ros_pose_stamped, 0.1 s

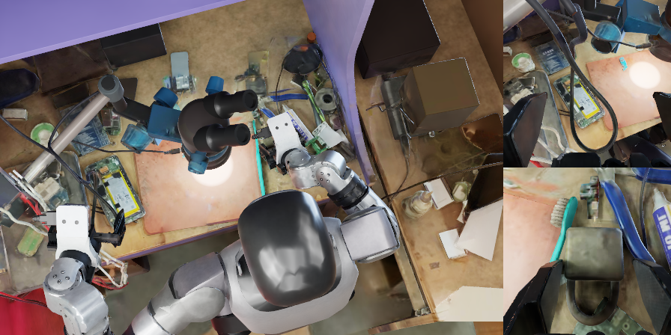R 276 -76 24, 64 13 -76, 15 -99 -4, 54. L 165 276 265, 75 -30 -59, -36 -93 1, 81. Camera -104 81 1288, 26 -7 -96, -27 -96 0
right_pose: {position: {x: 0.2755, y: -0.0761, z: 0.0244}, orientation: {x: -0.936, y: -0.064, z: -0.343, w: 0.044}}
right_gripper: {position: 0.0537}
left_pose: {position: {x: 0.1651, y: 0.2762, z: 0.2652}, orientation: {x: 0.877, y: -0.163, z: 0.444, w: 0.087}}
left_gripper: {position: 0.0814}

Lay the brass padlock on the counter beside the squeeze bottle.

right_pose: {position: {x: 0.2795, y: -0.0695, z: 0.0271}, orientation: {x: -0.931, y: -0.073, z: -0.354, w: 0.046}}
right_gripper: {position: 0.0533}
